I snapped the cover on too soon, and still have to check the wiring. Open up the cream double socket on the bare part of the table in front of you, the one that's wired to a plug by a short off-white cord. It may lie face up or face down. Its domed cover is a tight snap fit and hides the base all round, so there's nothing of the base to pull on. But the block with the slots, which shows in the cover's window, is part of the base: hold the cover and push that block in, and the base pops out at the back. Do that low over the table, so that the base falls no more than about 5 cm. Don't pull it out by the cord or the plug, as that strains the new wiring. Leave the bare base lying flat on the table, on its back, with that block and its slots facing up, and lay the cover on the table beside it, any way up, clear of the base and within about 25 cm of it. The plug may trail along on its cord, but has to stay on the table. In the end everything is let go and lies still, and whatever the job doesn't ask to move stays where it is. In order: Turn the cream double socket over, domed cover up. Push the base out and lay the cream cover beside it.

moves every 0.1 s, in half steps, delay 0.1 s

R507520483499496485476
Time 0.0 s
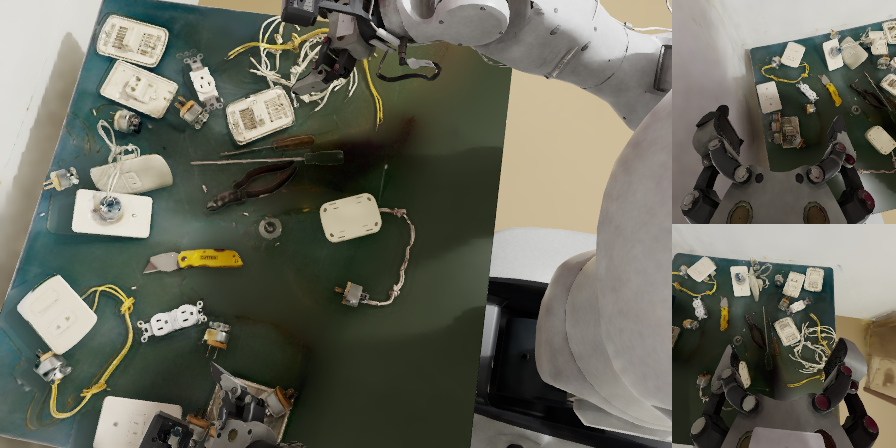C575 R489677356419559506507500600121e610673340 L461674240426559531539502592121e578668201

R514540466499492471476
R512542458500490466486
R512542458500492466500
R510542459500492466500
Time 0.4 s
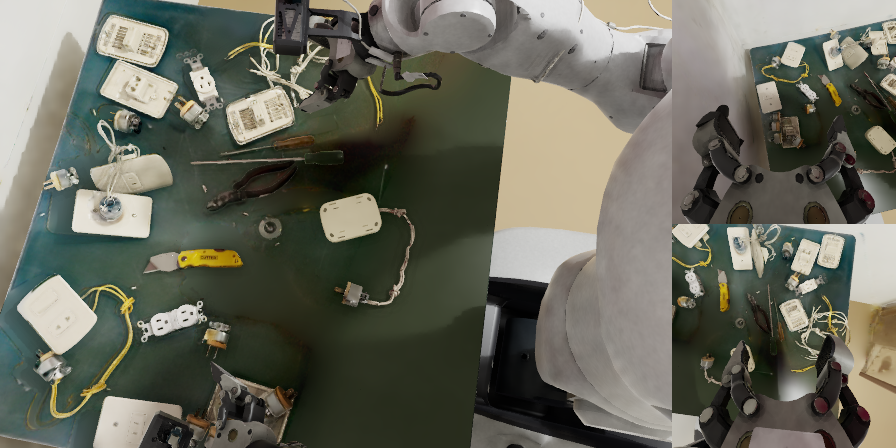C575 R492686349434575501502500600097e605673343 L461674240426559531539502592121e578668201

R511542456500490466500e456490550
R511542456502490468500e452442674
R514544466506488467500
R518548492515486463500
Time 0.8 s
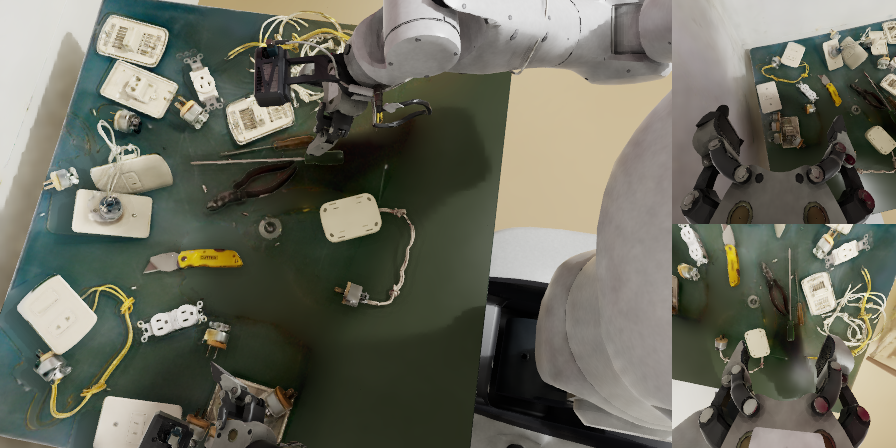C575 R495695337454589494496505600097e594667358 L461674240426559531539502592121e578668201

R514544479510490465500e409412593
R512542479512490467500
R509540476510490467500
R509540470508490468500
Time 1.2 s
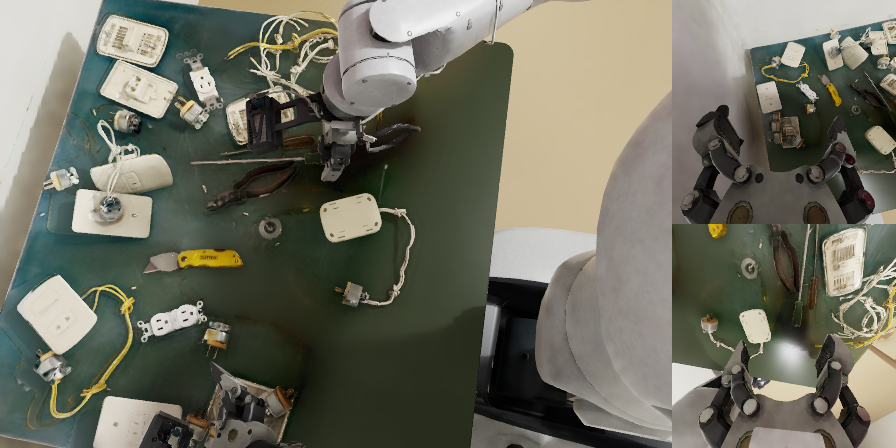C575 R500705331479598496489502599097e578652376 L461674240426559531539502592121e578668201

R508540468508490468500
R509542463508490468500
R509542463508490468500
R509538463509490470500e422462450
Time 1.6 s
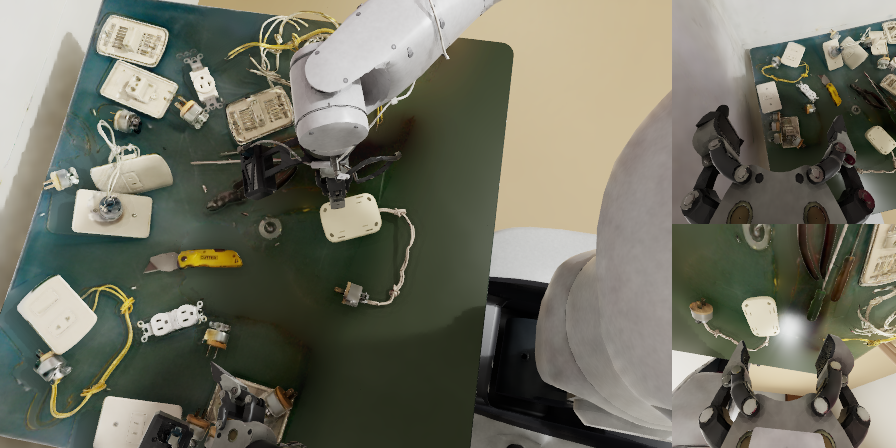C575 R503714323504600500483501598097e561643373 L461674240426559531539502592121e578668201

R505530471508492474500e435468450
R501524479506492481500
R500514487503496491500
R504512486503498491500
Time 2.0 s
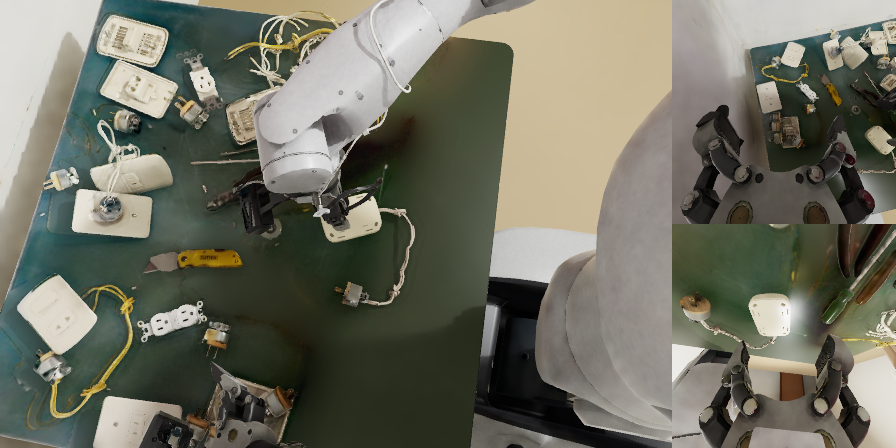C575 R505720318521598505477500597097e549638364 L461674240426559531539502592121e578668201

R504512488504498488500e470478472
R502512487503496491500e472478471
R498508492504496494500
R502508493504498492500
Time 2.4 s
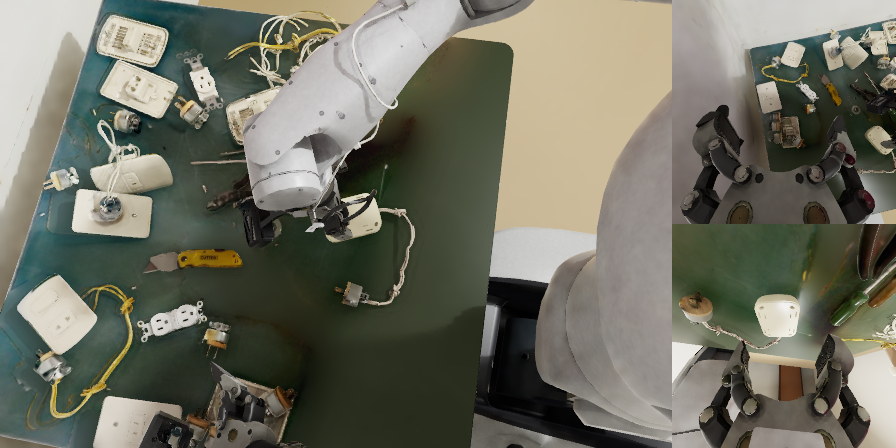C575 R506723315528596507476500597097e545636359 L461674240426559531539502592121e578668201

R503508491502498493500
R503510491502498493500e480482477
R507510489502498493500e477478476
R496504501
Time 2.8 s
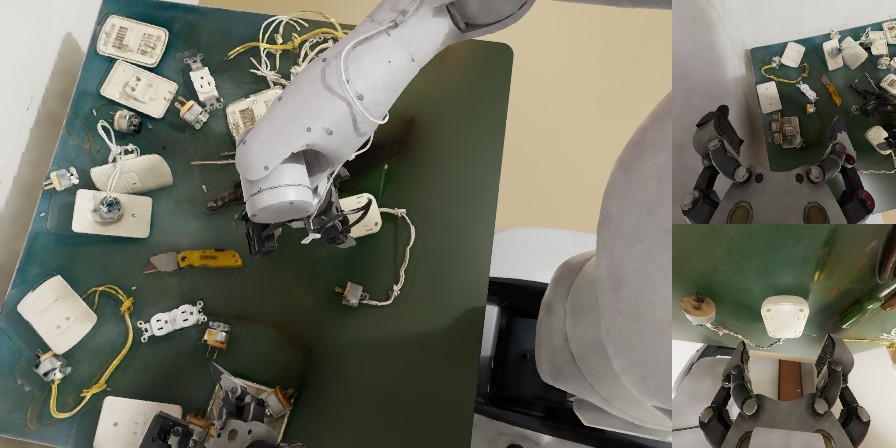C575 R507725313533594508475501597097e542635354 L461674240426559531539502592121e578668201

hold
hold
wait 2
R500520500
R500538500
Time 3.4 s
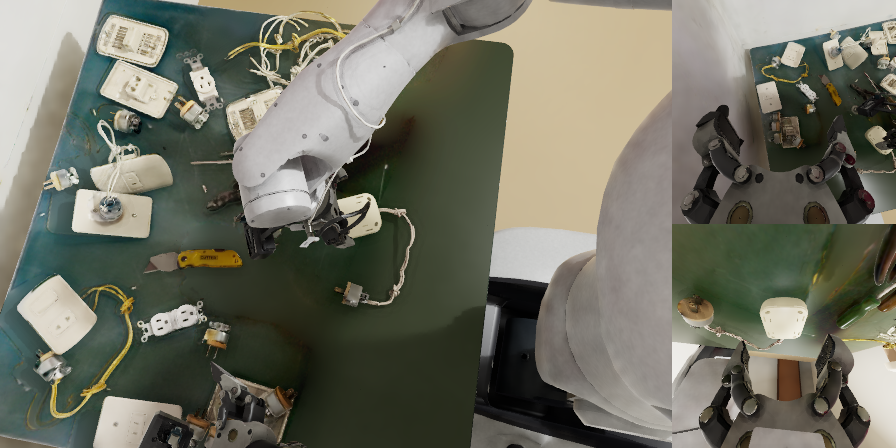C575 R506726313533594509474500597097e541634352 L461674240426559531539502592121e578668201

R506540500
R506532500e496502480
R504528501e492496482
R499520504
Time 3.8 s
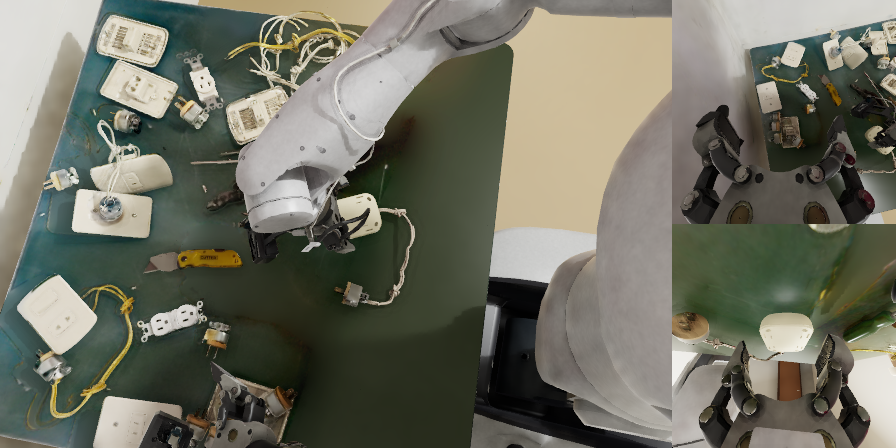C575 R507733313534594508475501597097e541636349 L461674240426559531539502592121e578668201

R501516502
R502512499
R504514501
R504514499
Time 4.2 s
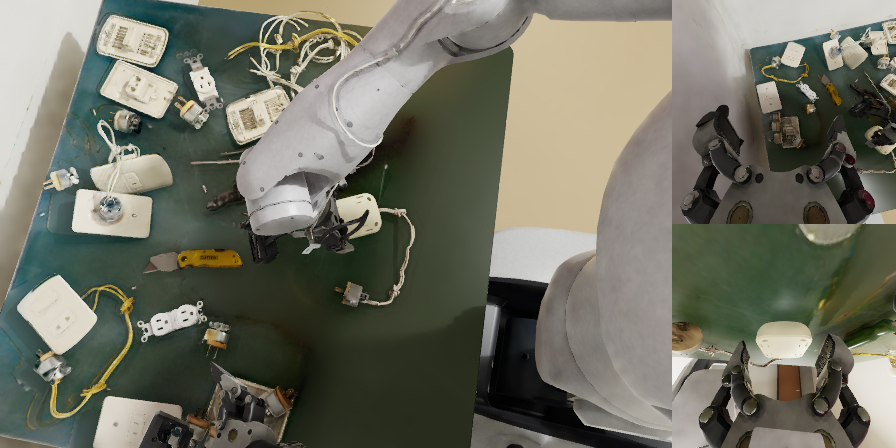C575 R507736313533594509474500597097e540636347 L461674240426559531539502592121e578668201

R506514500e494494489
R504512501e492490490
R498504507502500499494
R499500503500500500494
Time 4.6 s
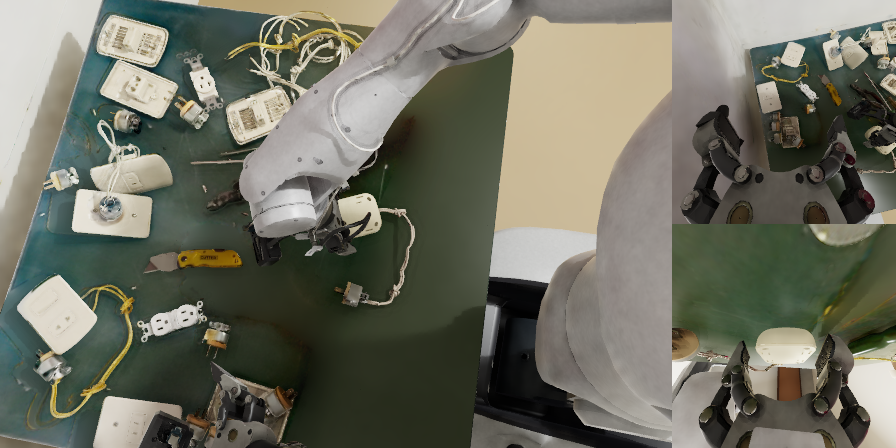C575 R508738313534594509475500597096e540635346 L461674240426559531539502592121e578668201

R500500500500500500488
R500500500500500500488
R501500502500500500488
R502500499500500500488
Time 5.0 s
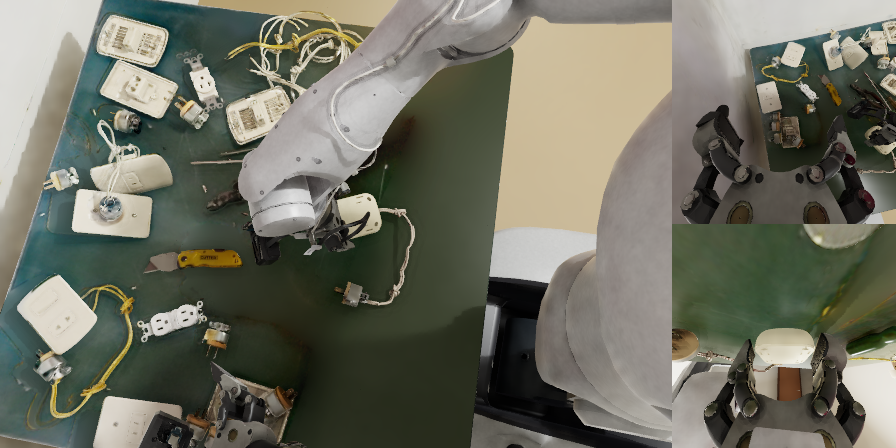C575 R508738313534594509475500597081e540635346 L461674240426559531539502592121e578668201

R500500500500500500488
R500500500500500500488
R500500500500500500488
R500500500500500500494
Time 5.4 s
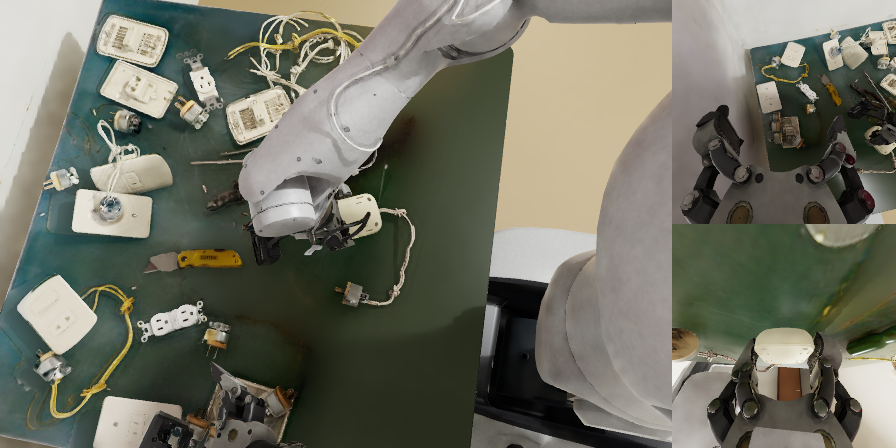C575 R508738313534594509475500597073e540635346 L461674240426559531539502592121e578668201

R500500500500500500494
R500500500500500500494
R500500500500500500504
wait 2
R498472501499498509500
R499444503497498516500
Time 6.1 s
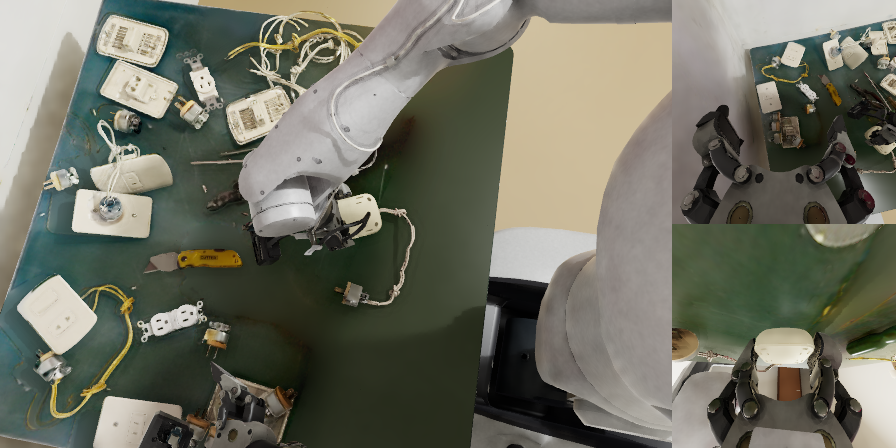C575 R508737313533594509475500597073e540634348 L461674240426559531539502592121e578668201

R494430508492494526500
R491430511490492533500
R496438512488494535500
R496448512488494535500
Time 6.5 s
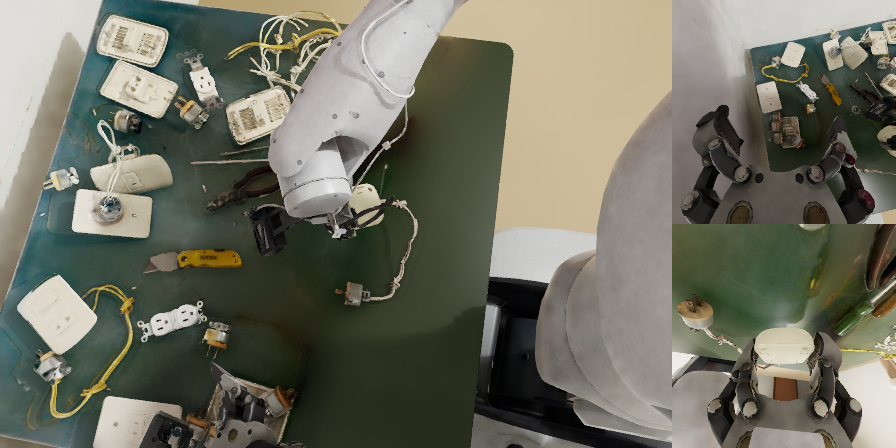C575 R507725314513599504471500596073e543626364 L461674240426559531539502592121e578668201

R500456513488494533500
R500460513486494534500
R501466515486494534500
R501470516488494533500
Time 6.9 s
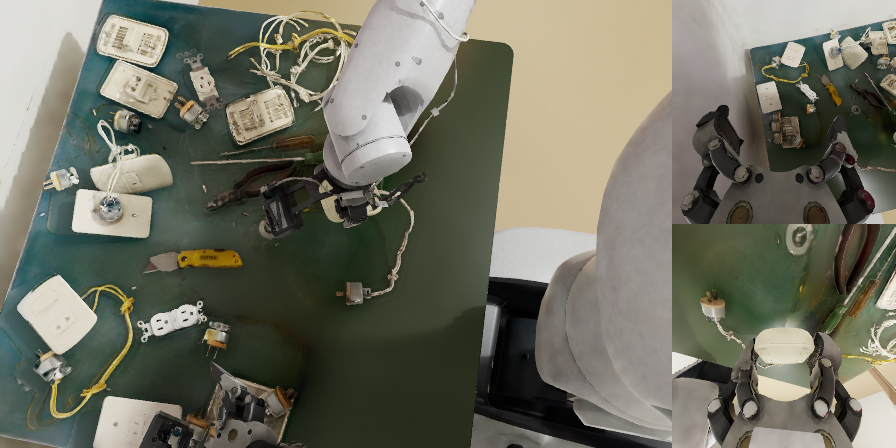C575 R506716316487599495466500594073e553622379 L461674240426559531539502592121e578668201

R502472514488494533500
R505476515485494532500
R508478516485494532500
R508480518487496532500
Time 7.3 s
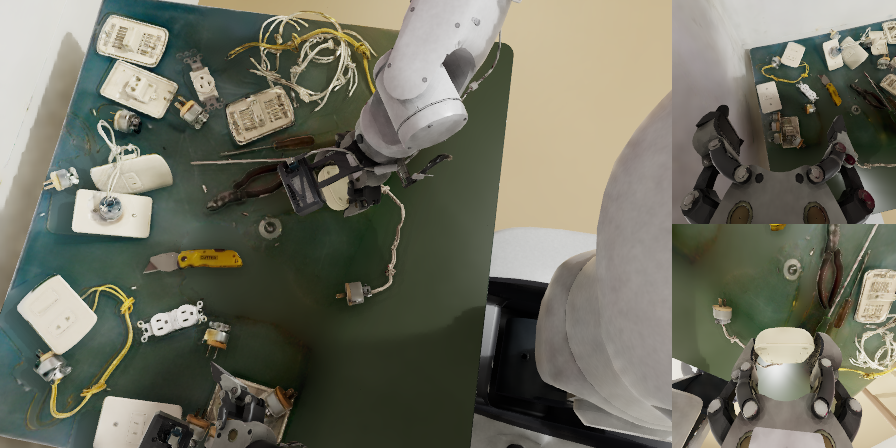C575 R504710318462591484461500592073e566621390 L461674240426559531539502592121e578668201

R509480516487496530500
R510478518485496530500
R508478518485496530500e580504526
R511482520485496530500
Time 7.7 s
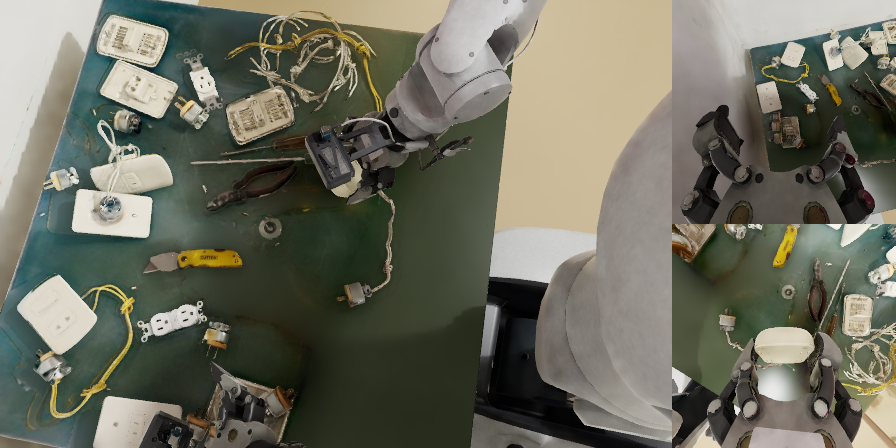C575 R504704320442576472457499590073e580621397 L461674240426559531539502592121e578668201

R508484518483496531500
R508488518484496528500
R508496518484496528500
R508500516485496530500
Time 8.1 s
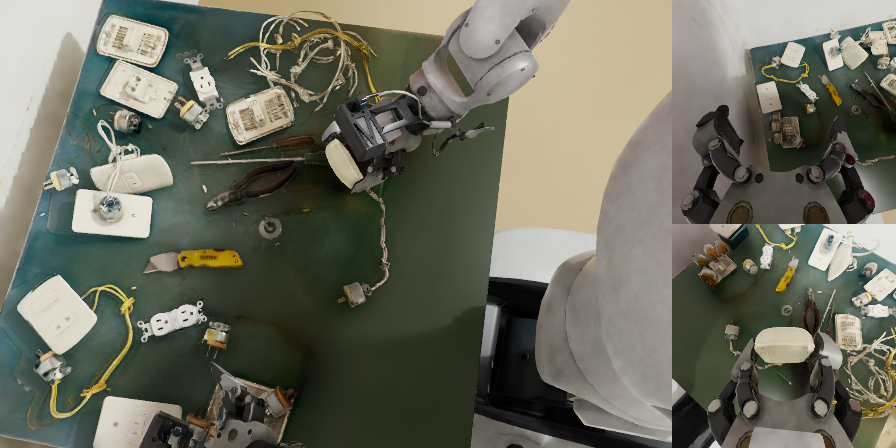C575 R504699322427556461453500588073e591622399 L461674240426559531539502592121e578668201

R507508515484498528500
R507508508482496529500
R513516508482496529500
R518524511484498528500
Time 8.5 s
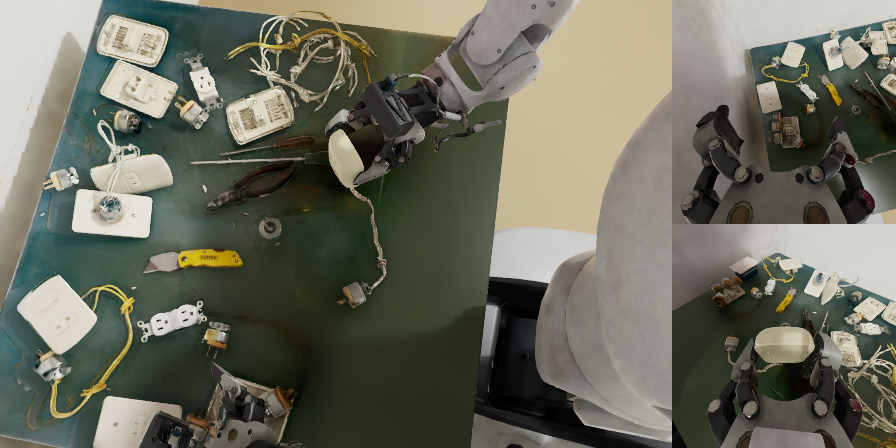C575 R504698324417531453451500587073e594625399 L461674240426559531539502592121e578669202

R527550512487498523500 L513512525499502496500
R531568511489498518500 L525522551495506491500
R527564506493498511500 L526520553497506491500
R527550504495498504500 L521518552498506492500
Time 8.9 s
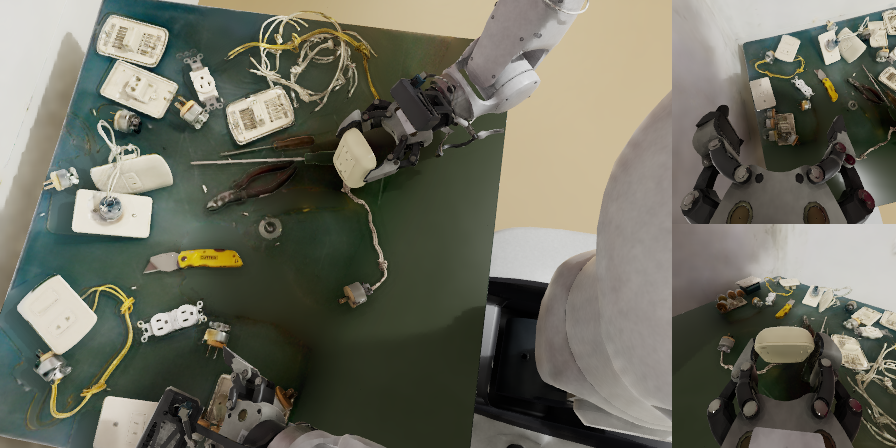C575 R509706328414511450450499586073e592634395 L464677246429563531541502591121e578669203

R526542508e510530484 L526524559498508492500
R528544514498500501500e512528486 L530526566497510491500
R518526509 L520516542498506494500
R525520511501500497500 L518514542496508495500
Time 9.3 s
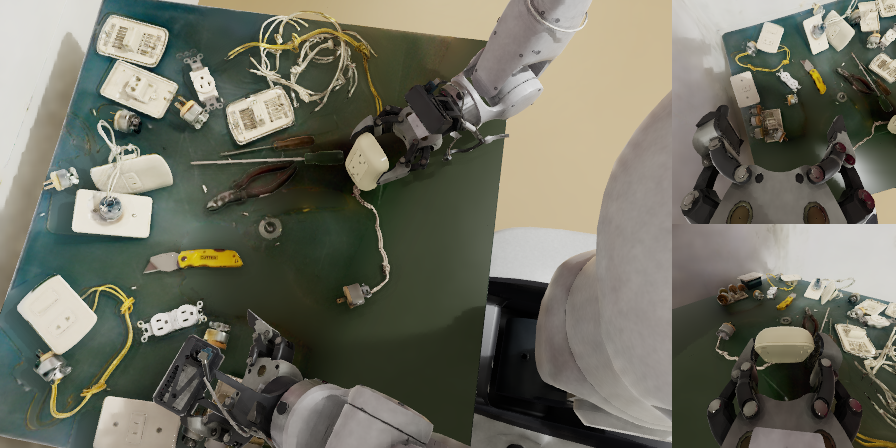C575 R514714330414508449449500586073e593640392 L470682257434568533546502589121e577669206

R533516518 L524524553496510493500
R544520525503500497500 L530526566497510491500
R530516515 L520516542498506494500
R528524514504500492500 L519514544497508497500
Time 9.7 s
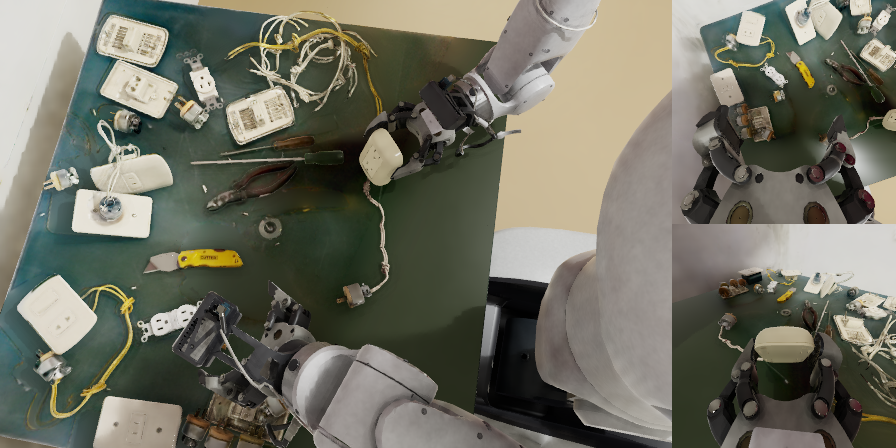C575 R519717333414509450449500586073e595640392 L474686266440572534551502586121e577669210

R533532517505500490500 L524522553494510496500
R541542522508500487500 L532526565495514491500
R530532515505500490500 L520516542498508494500
R527532512507500489500 L518514542499508496500
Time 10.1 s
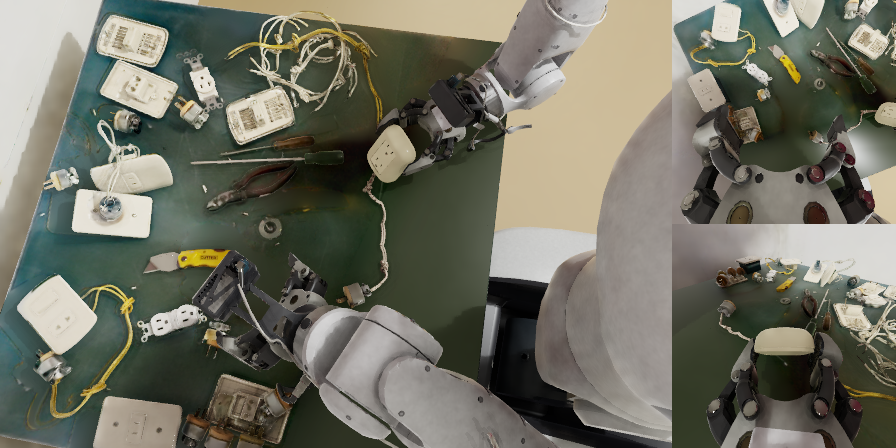C575 R524721336415515450450500586073e596639392 L479690276445575536557502582121e575669213

R527538512510500486500 L524522553496512495500
R532542513513498481500 L529526564494514494500
R524528509508498487500 L518514542497508497500
R515522506510498491500 L519514544497510497500
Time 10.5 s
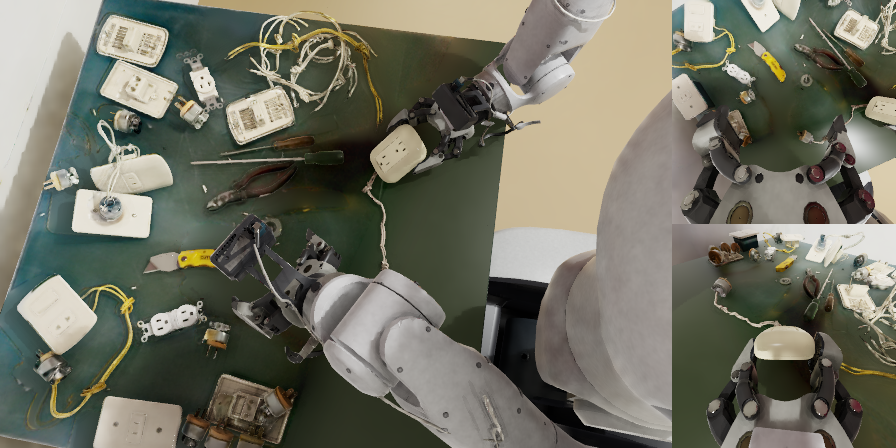C575 R529728339417525451449499586073e598638393 L484695286451578538563502577121e574669216

R512526504515498487500 L524522553496514495500
R512528504516498484500 L531524563496518495500
R507518502510498491500 L520514542497510497500
R504506501503500497524 L518516542497512497500
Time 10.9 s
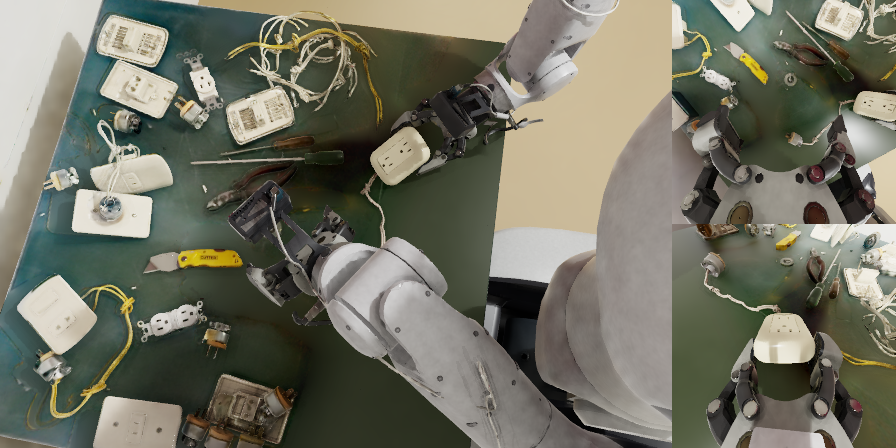C575 R531732340420536453448495585073e598636394 L489699296457581540570502571121e572669220

R502500499501500497525e511498501 L524522553495516497500
R502498499501500497516 L529524564495518497500
L521514544497512497500
R502498499506498498500 L518514542497514497500
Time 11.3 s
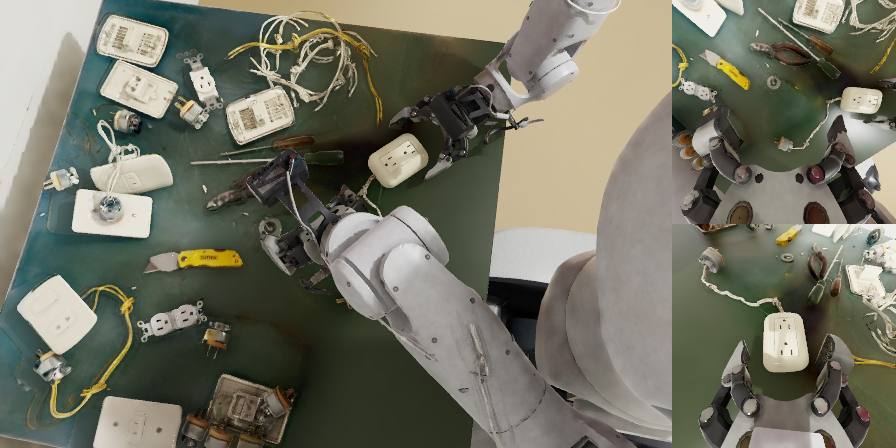C575 R531733340420538453448495585097e599635395 L494703306463583541577503564121e570668224

R500496500512496498500 L524520553495518497500e468494513
R498494501512496498500 L528522560495520497500e466494513
R501496502508498499500 L518516541496514499500
R501498502508498499500 L515512533498512501500
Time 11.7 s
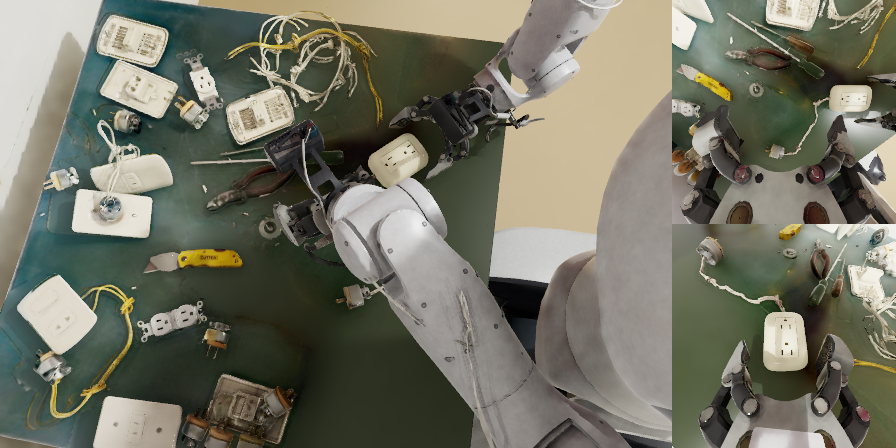C575 R531732340422543454446490584097e600633396 L499707316469585543584503555121e565667227

R501502502508496498500 L515510533500512500500
R500500500508496498500 L514510531497512499500
R500500500506498498500 L511508526497510499500e472494505
R500498500504498499500 L509506522500506500500e472496499
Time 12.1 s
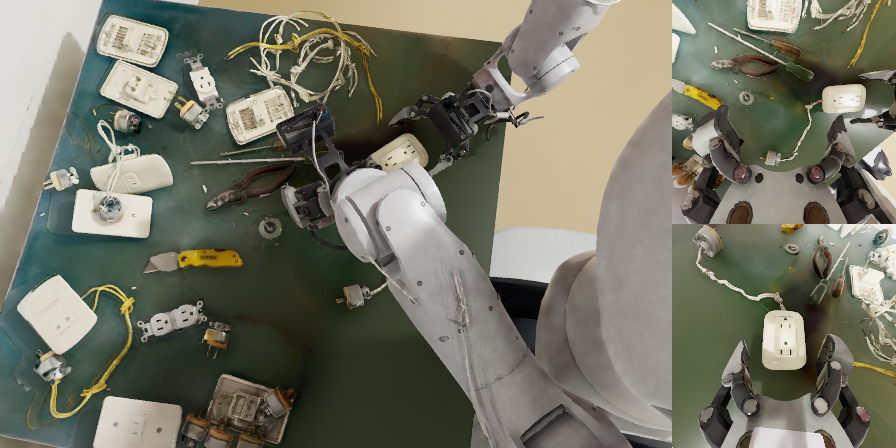C575 R531732340424546455444487582097e600632396 L502710322473586544588503548121e563666230

R501500502504498499500 L502506512498506501500
R501500502504500499500 L506506511
R500502500504500501500 L504504511498504501500
R500500500504498501500 L506504513
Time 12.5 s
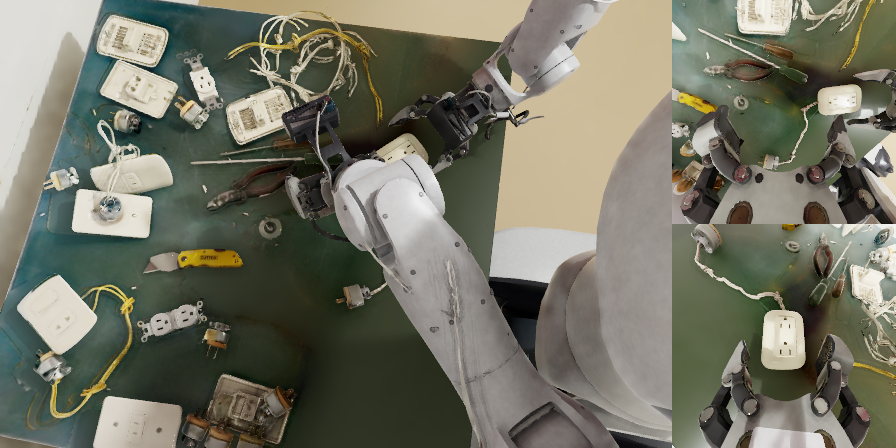C575 R531732340424548456443485581097e600631397 L503711325475586544589503545121e559666230

R501502497 L504502513500504500500e479496499
L504502511e475496495
L496502501
hold
